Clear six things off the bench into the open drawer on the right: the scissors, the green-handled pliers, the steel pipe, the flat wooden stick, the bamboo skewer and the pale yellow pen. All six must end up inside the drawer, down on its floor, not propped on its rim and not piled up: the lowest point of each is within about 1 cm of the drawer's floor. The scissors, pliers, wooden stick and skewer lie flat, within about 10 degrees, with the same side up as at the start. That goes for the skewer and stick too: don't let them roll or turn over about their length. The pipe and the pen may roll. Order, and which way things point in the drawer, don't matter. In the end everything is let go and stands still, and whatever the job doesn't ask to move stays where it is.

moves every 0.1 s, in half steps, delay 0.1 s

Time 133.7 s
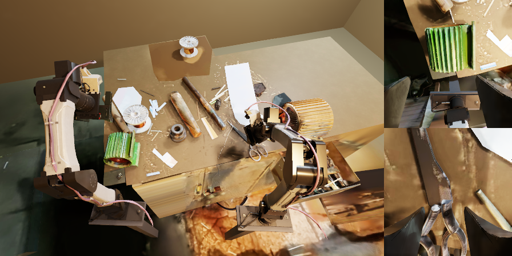C557 R574723379477585547588498547052 L410655363502589546600500496087

R489522499494500502500
R489522499494500502500
R489522499495500503500
R489522499495500503500
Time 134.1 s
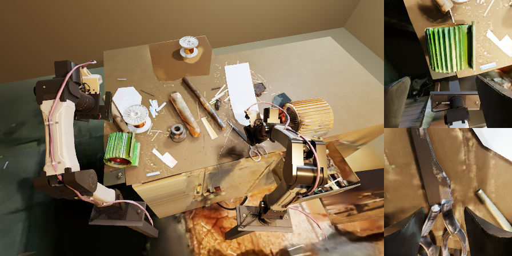C557 R574724378477585547588498547052 L410655363502589546600500496087

R491518496495500503500
R491508498
R494502502
hold
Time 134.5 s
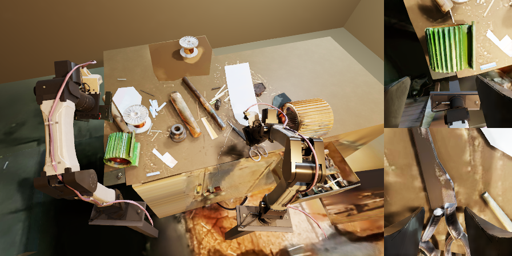C557 R573726378476586545588500547052 L410655363502589546600500496087

hold
hold
hold
R499498502500498500460
R499498502500500500460
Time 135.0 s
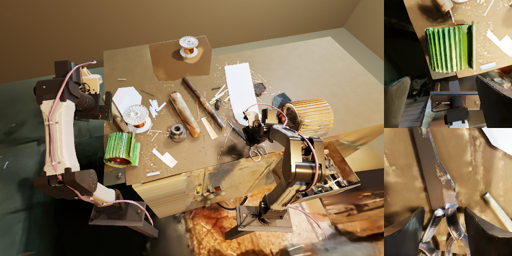C557 R573726378476586545588500547045 L410655363502589546600500496087

R501498502500500500464
R501498502500500500464
R501498502500500500464
R508496485
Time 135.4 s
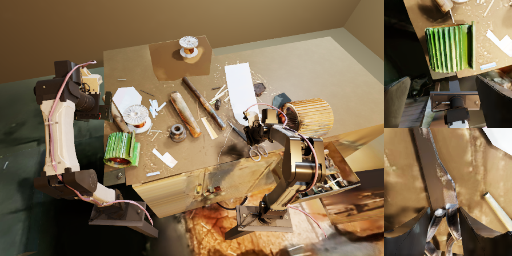C557 R572726378476586545588500547038 L410655363502589546600500496087

R518496466
R529494440499500498490
R540492417
R538492434
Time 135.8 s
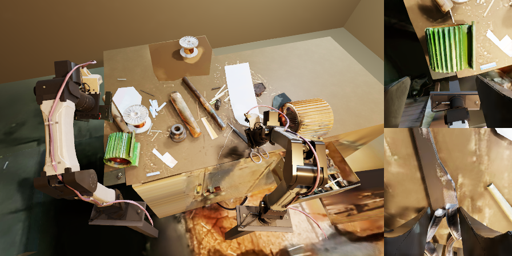C557 R574726373475586544588501547038 L410655363502589546600500496087

R539490436499498496490
R538488434
R533488439
R530464450505496497490
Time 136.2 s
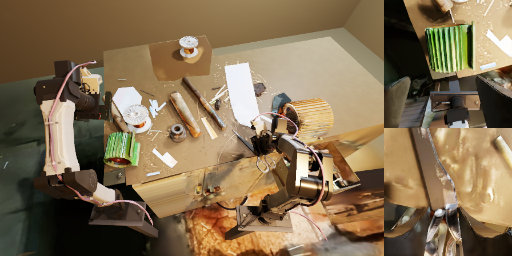C557 R579726362476588541589503546037 L410655363502589546600500496087

R526438458508496498490
R524410473514496498490
R519394493520496499490
R512414515520494499490
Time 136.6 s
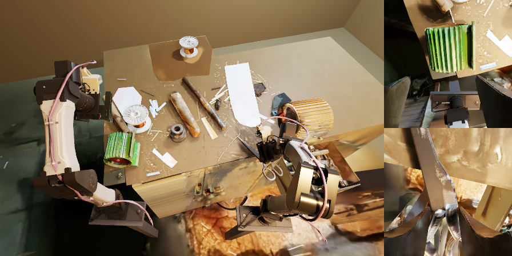C557 R582721351475590536589506546037 L410655363502589546600500496087

R513434532524496496490
R510456528520496497490
R509464518516498498490
R509464518516498498490
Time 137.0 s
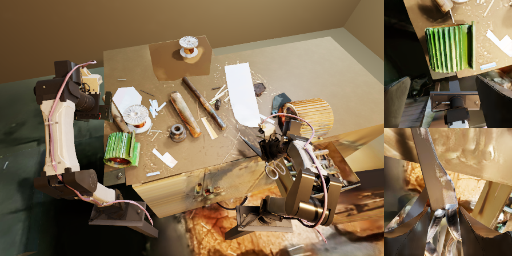C557 R583716351475589539588504547037 L410655363502589546600500496087

R509466518515500496490
R507470517512500497490
R506480513508500498490
R504490507
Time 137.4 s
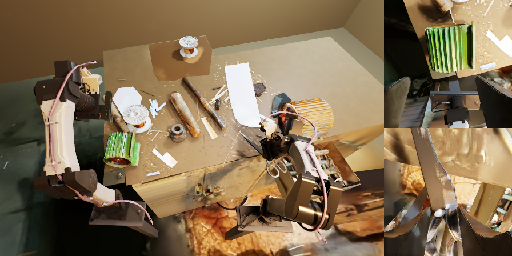C557 R584712353476587543588501548037 L410655363502589546600500496087

hold
hold
hold
hold
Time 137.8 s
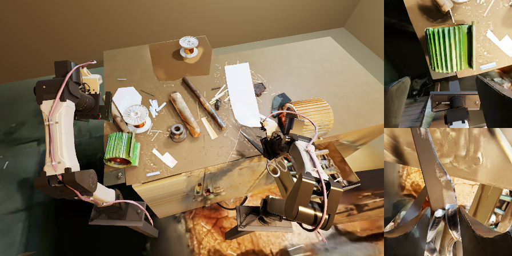C557 R584712354476586544588500548037 L410655363502589546600500496087

hold
hold
hold
hold
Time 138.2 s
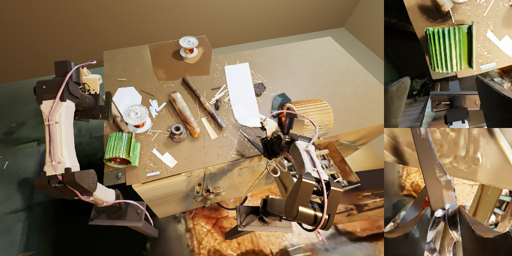C557 R584711354476586544588500548037 L410655363502589546600500496087

hold
hold
hold
hold
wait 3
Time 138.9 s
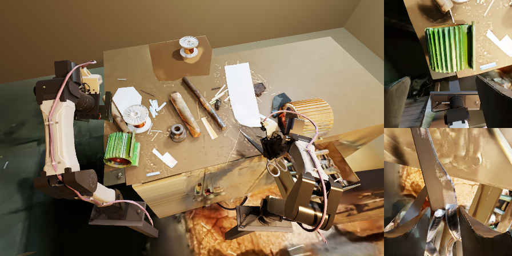C557 R584711354476586544588500548037 L410655363502589546600500496087

hold
hold
hold
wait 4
R492504517498500499490
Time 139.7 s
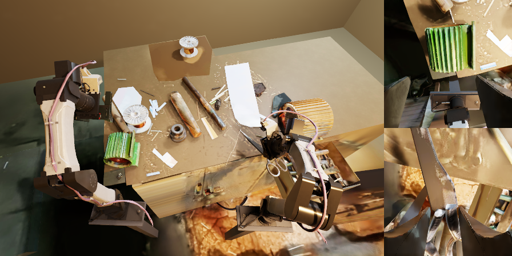C557 R584711354476586544588500548037 L410655363502589546600500496087

R486508533495500497490
R481514551491500496490
R474524557486502495490
R476530556484504494490
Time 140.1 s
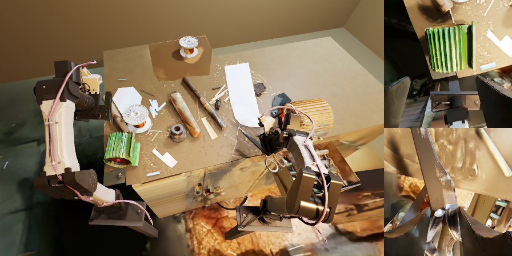C557 R582711360476587543587499549037 L410655363502589546600500496087

R481530551486506493490
R489528536488506495490
R491528527488506493490
R492528523488504493490
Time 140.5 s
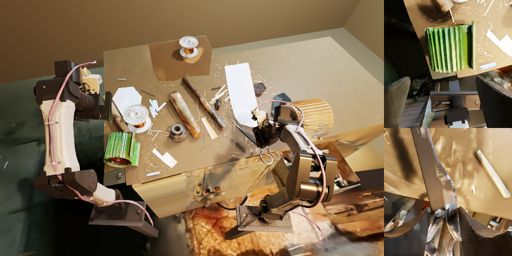C557 R579713368478589539587501549037 L410655363502589546600500496087

R492528523488504493490
R495526512490504494490
R496526507490502494490
R496526507490502494490
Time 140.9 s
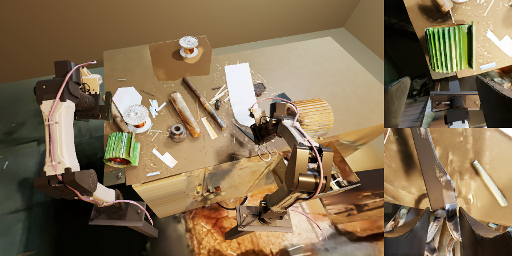C557 R578715372480591537588500548037 L410655363502589546600500496087

R494528510488502495490
R494528510488502493490
R494528508488502493490
R494526502490500494490
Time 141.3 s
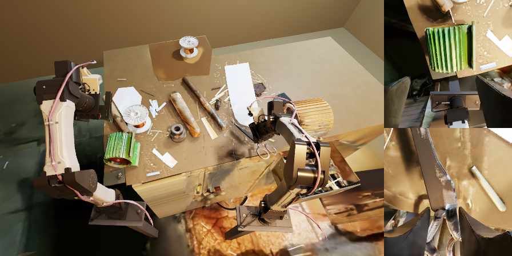C557 R578716374481592535588500548037 L410655363502589546600500496087

R497522497491500496490
R498520494493502496490
R497520495493502496490
R498520494493500496490
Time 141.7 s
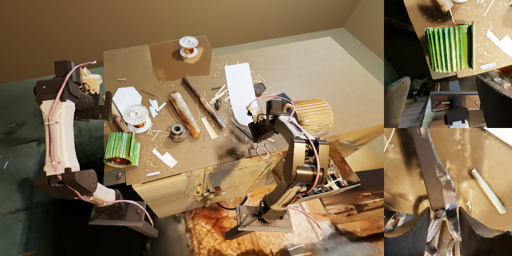C557 R577716375482592534588500547037 L410655363502589546600500496087

R497520495493500496490
R497516497495500497490
R499510498
R501504498
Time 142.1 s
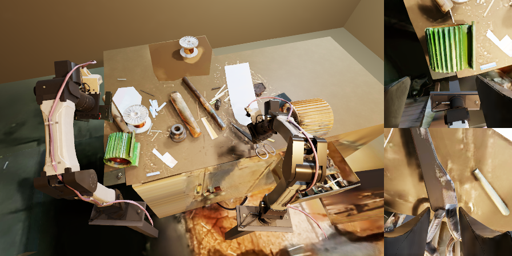C557 R577718374483593531588500548037 L410655363502589546600500496087

R501504498
R499504498
R499504498
R499504498
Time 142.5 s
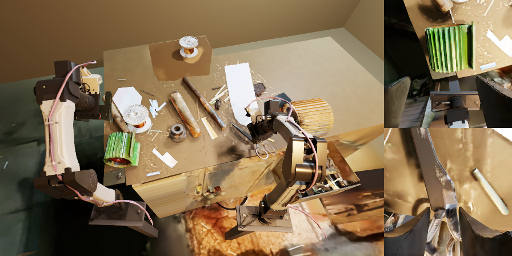C557 R577718375483593532588500547037 L410655363502589546600500496087

R499504496
R499504496
R499504496
R499504496
R499504496
R499504496
R500504500493500498490
R499506504489500497490
R504502515491502496490
R509490535
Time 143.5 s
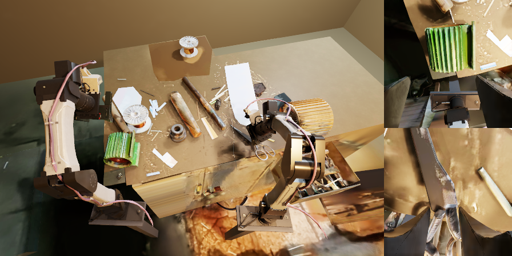C557 R577721373483595526588502548037 L410655363502589546600500496087

R514484538503502495490
R513484532
R514486529
R516486529
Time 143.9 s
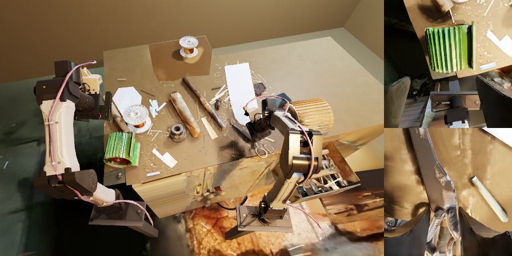C557 R577721377484596525588502547036 L410655363502589546600500496087

R516486529503504497490
R516486527
R514484521
R512484515
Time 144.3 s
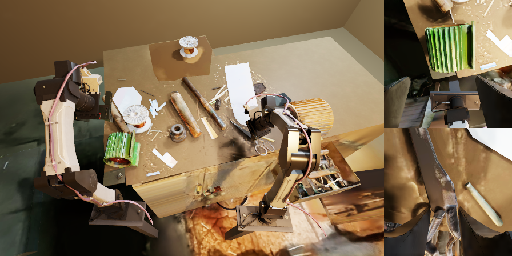C557 R578721380485596525588502547036 L410655363502589546600500496087

R511486511
R511486511
R511486511
R511488511
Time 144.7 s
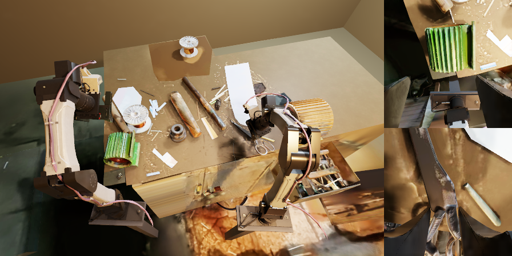C557 R578721380485596525588501547036 L410655363502589546600500496087

R508492506
R505496503
hold
hold
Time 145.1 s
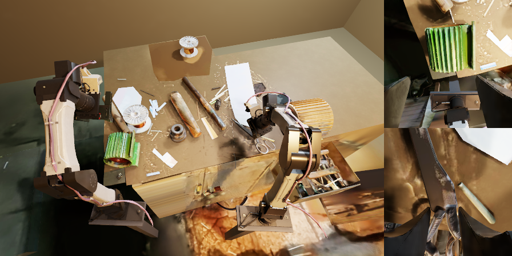C557 R579720382486595526589500546036 L410655363502589546600500496087

hold
hold
hold
hold
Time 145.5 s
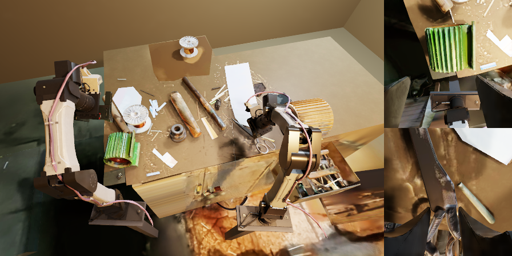C557 R579719382486595527589500546036 L410655363502589546600500496087

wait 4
R502480493510500506490
R503460489517500510490
R500438475527506515490
R490420463534510520490
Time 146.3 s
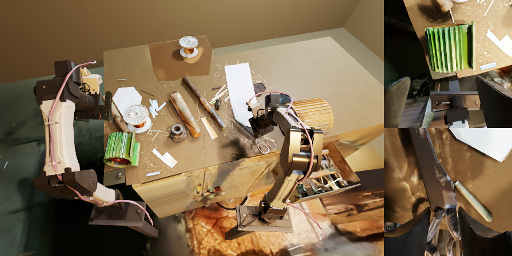C557 R581718381485594530590500544036 L410655363502589546600500496087

R477432454530522519490
R470456450520534520490
R464478445510544520490
R468488442507550519490
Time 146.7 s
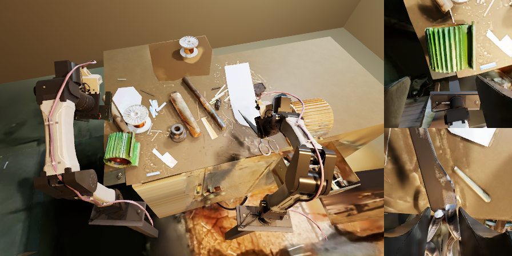C557 R581707376485587547595499532036 L410655363502589546600500496087

R471486446509552516490
R471480448510554514490
R474482449512556513490
R476484449513556511490
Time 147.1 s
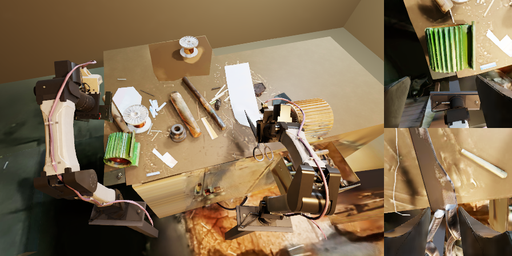C557 R577704368491584553600505508036 L410655363502589546600500496087

R478486450513558511490
R481488451513558509490
R484490450513560509490
R490494447510560508490
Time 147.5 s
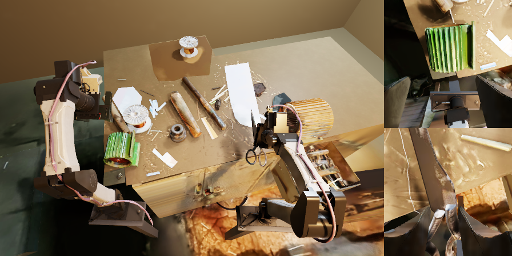C557 R573700361502580560598511483036 L410655363502589546600500496087

R498496447510562506490
R505498449509564504490
R516502446506566500490
R525504446504566499490
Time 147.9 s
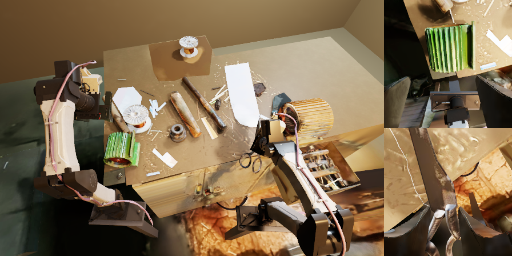C557 R571698354514579560591514461036 L410655363502589546600500496087

R535508447501566498490
R540506450501564498490
R545506451500562500490
R546504454500558500490
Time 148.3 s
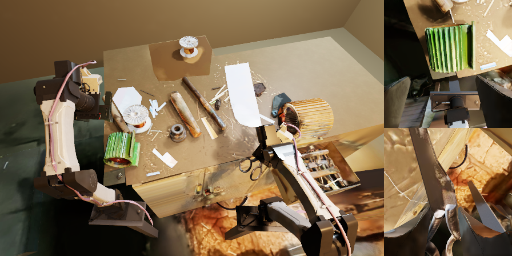C557 R575700342532583546573509432036 L410655363502589546600500496087

R548504456498556501490
R552504455496556501490
R561506459497556503490
R569512463497554505490
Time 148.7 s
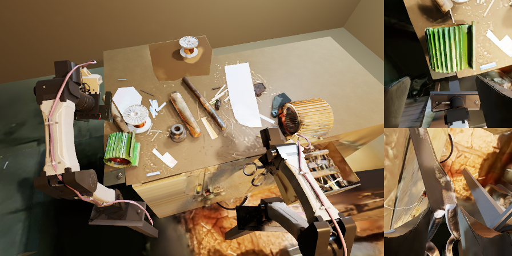C557 R581702333540587530554504416036 L410655363502589546600500496087

R576520473497542505490
R575530478493530506490
R575542480489518507490
R549544474485506506490
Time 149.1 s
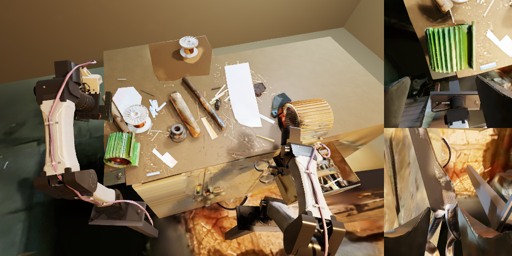C557 R596703330545588517523507403036 L410655363502589546600500496087

R546548477486500508490
R551548488488498509490
R566554490488500509490
R542546487488496508490
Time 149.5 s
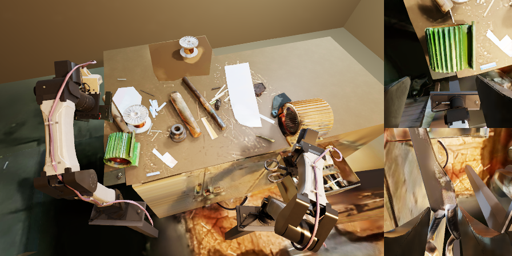C557 R607708330543590511515505401036 L410655363502589546600500496087

R541544491489494507490
R549544499492494508490
R563548502492496508490
R546532502495494505490
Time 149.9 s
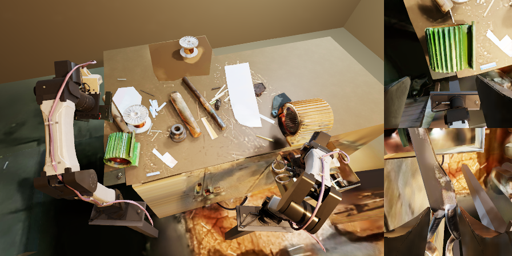C557 R617716329539592505512501401036 L410655363502589546600500496087

R551522513501494502490
R563522518
R575532517499496502490
R553526511
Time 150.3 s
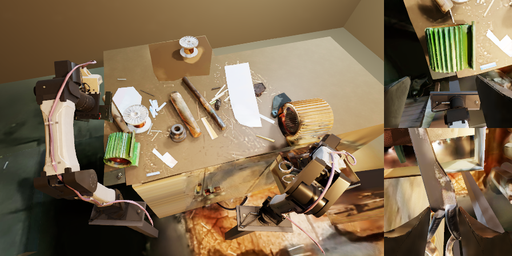C557 R627721331537593504510500401036 L410655363502589546600500496087

R553526511498496501490
R559526513
R574534513
R554526508499496498490
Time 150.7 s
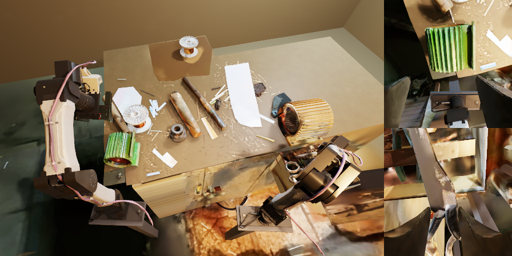C557 R638726332536593503509499400036 L410655363502589546600500496087

R551528505499496496490
R558532507500496492490
R574538507499498488490
R552530500498496492490
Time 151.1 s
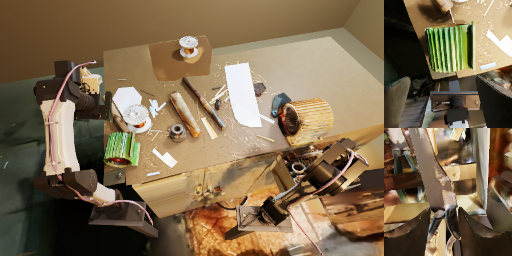C557 R648732334538592503509500400036 L410655363502589546600500496087

R544538492495496491490
R545550490496496486490
R550564486496498486490
R528552480492498492490
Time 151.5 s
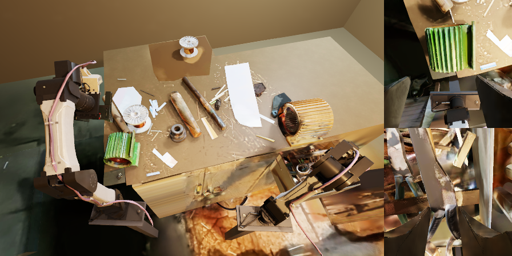C557 R658739335544589505509501400036 L410655363502589546600500496087

R507560473491498498490
R501560479493496498490
R493566475492498500490
R478554471491498505490
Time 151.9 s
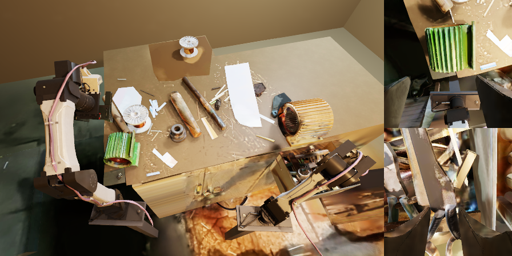C557 R663748334548587505509501400036 L410655363502589546600500496087

R474550474491498505490
R480542479492498502490
R482544480492498502490
R477538477493498504490
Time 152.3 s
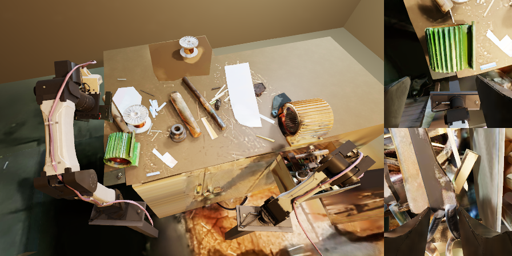C557 R663754333548588505509500400036 L410655363502589546600500496087

R477534477493498504490
R479530477493500504490
R480530479494500502490
R480532480494500502490
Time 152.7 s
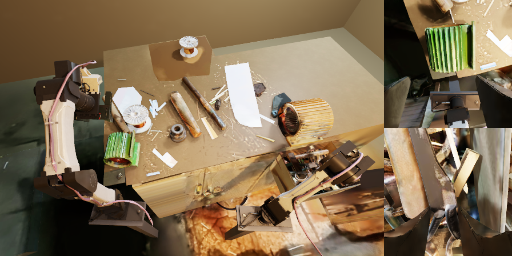C557 R663757333547588504509500400036 L410655363502589546600500496087

R478530481495498503490
R476528480493498504490
R478520479493498504490
R478514481495498503490
